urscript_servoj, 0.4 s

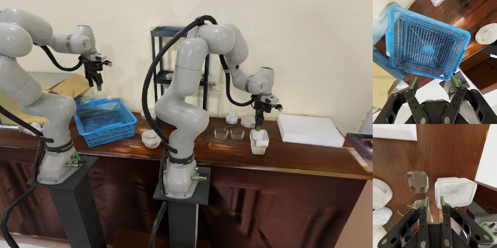R joints -31 15 -16 -127 1 138 44, 358 -696 113, -9 1 -100, -100 -1 9, 38. L joints -4 -36 -3 -151 -2 114 31, 347 258 302, 0 0 -100, -57 -82 0, 90. Camera -874 -454 799, 86 12 -49, 14 -99 0
servoj([-0.5344, 0.2593, -0.2740, -2.2210, 0.0202, 2.4072, 0.7733]) # right
rq_move(149) # right
servoj([-0.0704, -0.6338, -0.0573, -2.6277, -0.0361, 1.9931, 0.5399]) # left
rq_move(1) # left

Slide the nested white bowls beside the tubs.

servoj([-0.3809, -0.0349, -0.2275, -2.5392, -0.1457, 2.4810, 1.1205]) # right
rq_move(107) # right
rq_move(0) # left
